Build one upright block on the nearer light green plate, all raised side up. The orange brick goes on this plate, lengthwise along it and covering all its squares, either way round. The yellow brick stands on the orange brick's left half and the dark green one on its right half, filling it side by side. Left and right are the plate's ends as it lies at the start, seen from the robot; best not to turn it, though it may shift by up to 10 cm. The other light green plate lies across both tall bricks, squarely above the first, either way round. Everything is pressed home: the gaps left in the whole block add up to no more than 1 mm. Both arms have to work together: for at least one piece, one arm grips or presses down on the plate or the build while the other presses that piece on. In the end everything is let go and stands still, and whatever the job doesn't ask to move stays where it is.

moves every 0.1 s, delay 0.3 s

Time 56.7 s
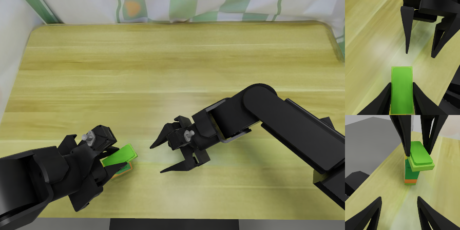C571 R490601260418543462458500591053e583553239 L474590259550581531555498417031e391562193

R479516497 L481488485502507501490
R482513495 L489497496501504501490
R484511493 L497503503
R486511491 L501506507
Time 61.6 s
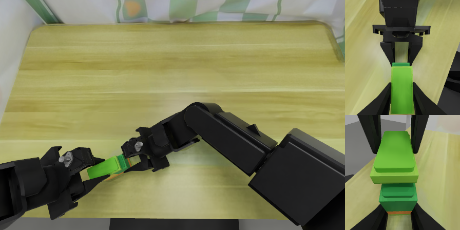C571 R469613257418542461458501591031e564557243 L465596255553581526545500410031e383555189

L504503500
L504502500
L504501500
L504501499
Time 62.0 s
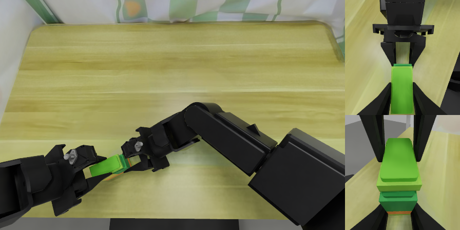C571 R469613257418542461458500591031e564557243 L466597256553581526545500411031e384556190

L503501499
L503502499
L503503499
L501504498499499500490
L500505496
L498506495498500501490
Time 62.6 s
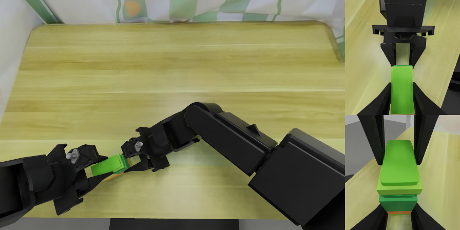C571 R469613257418542461457500591031e564557243 L466597256553581526545500410031e384556190

L496508494498500502490
L497507495
L497507495
L497507495
L497507495
L497507495
L497506495
L497506495
L497506495
L498507494497500501490
L499508493497500501490
L499508492497500501490
L499509492497500501490
L500509491497500501490
L499510490496500502490
L499511490496500502490
L498511490496500502490
L496515490496500502490
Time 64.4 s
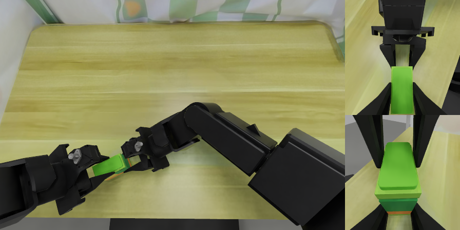C571 R469613257418542461458500591031e564557243 L467598256553581526545500411031e385557190

L493517490496500503490
L491519490495499504490
L491521489494499504490
L491521488494499504490
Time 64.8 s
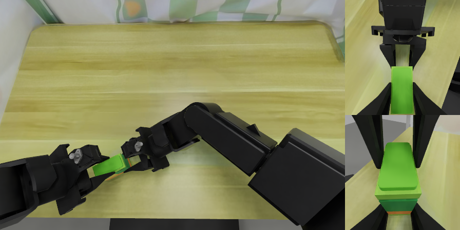C571 R469613257418542461458500591031e564557243 L467598256552581527545500411031e385557190

L490523488494499505490
L489525487493499505490
L489525487493499505490
L489524487493499505490
L489524487493499505490
L489524487493499505490
L489524487493499505490
L490524487493499505490
L490524487493499505490
L489524487493499505490
R500499500500500499526 L495512493497499501523
R500499500500500499526 L500500500500500498523
R504492503500500502523 L496492498501500498524
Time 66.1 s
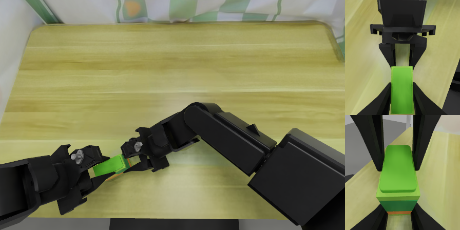C571 R469613257418542461457500590031e564557243 L467599256552581526545500411031e385557190

R509487505500500502507 L492481498502500499510
R520483510 L482477493502500499505
R526476516 L473476489
R521476517 L474482488
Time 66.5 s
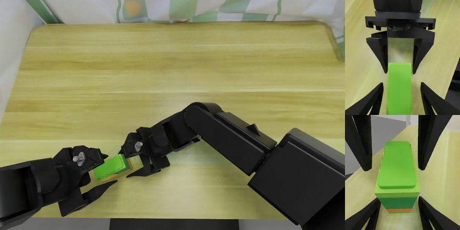C571 R470614257419544461457501590058e565557243 L466600255552582525545498411057e384556189

R513480512 L483484492
R506484505 L491487494
R505486505 L491489494
R505487506 L493491495
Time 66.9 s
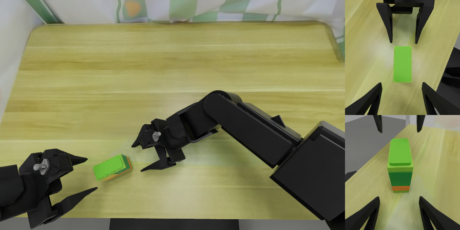C571 R479609261419545462458502591059e571554243 L458594252552581526546499411059e377549185

R508486508 L491489495
R510484508 L490487494
R508486507 L491490495
R503490506 L496492498
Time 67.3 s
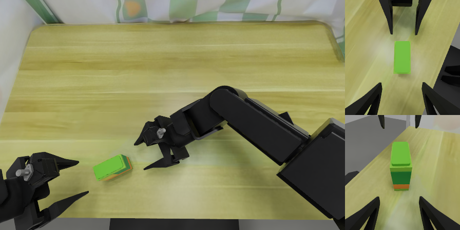C571 R481607262419545461457502590059e574553244 L455592250552581526546499411059e375546183

R500492502 L501493499
R499492501 L500493499
R499492501 L500493499
R499492501 L500494499
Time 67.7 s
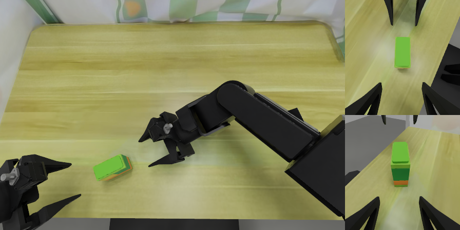C571 R484605263419545462458502591059e576552244 L453591249552581526546499411059e373543182

R500495502 L499496499
R501497502 L499498499
R501498502
hold
hold
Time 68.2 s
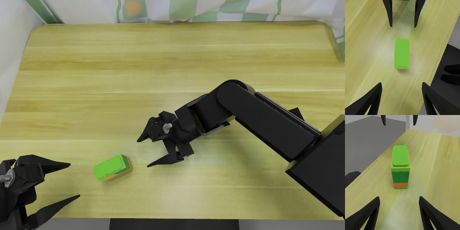C571 R483604263419544461457501591059e576552244 L453589249552581527546500411059e373542182

hold
hold
hold
hold
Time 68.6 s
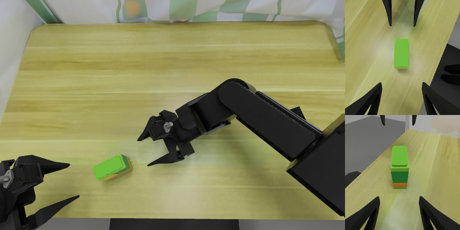C571 R483603264419544462458501591059e576552244 L453589249552581527545500411059e373542182

hold
hold
hold
hold
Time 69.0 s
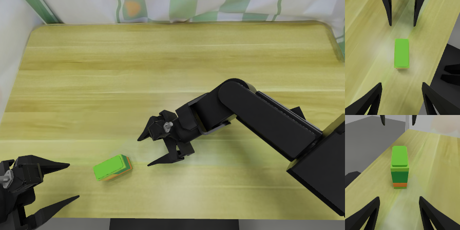C571 R483603264419544462458501591059e576552244 L453589249552581527545500411059e373542182

hold
hold
hold
hold
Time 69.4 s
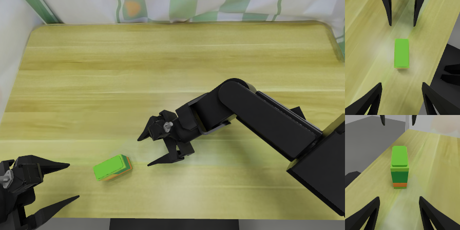C571 R483603264419544462458501591059e576552244 L453589249552581527545500411059e373542182

done
